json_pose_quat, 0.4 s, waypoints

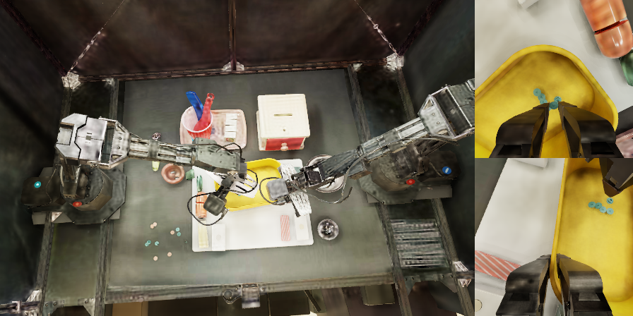R -76 -91 51, -12 54 -83, 97 26 2, 5. L -22 27 50, 1 3 -100, 55 84 3, 9. Camera -289 27 976, 36 -2 -93, -6 -100 -1
{"right": {"position": [-0.076, -0.091, 0.051], "rotation": [0.224, -0.580, -0.761, -0.186], "gripper": 0.005}, "left": {"position": [-0.022, 0.027, 0.050], "rotation": [0.001, 0.286, 0.958, 0.014], "gripper": 0.009}}

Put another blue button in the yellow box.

{"right": {"rotation": [0.224, -0.579, -0.762, -0.186], "gripper": 0.000}, "left": {"position": [-0.016, 0.025, 0.038], "rotation": [0.001, 0.299, 0.954, 0.014], "gripper": 0.000}}
